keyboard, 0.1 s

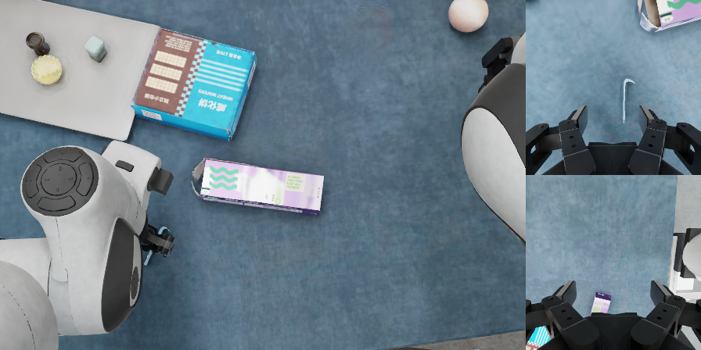R 250 588 199, 3 100 -3, 14 -3 -99, 85. L -182 836 131, 0 100 0, 93 0 -38, 58. Camera 897, 0 97 26, 100 0 0

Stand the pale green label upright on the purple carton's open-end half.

-
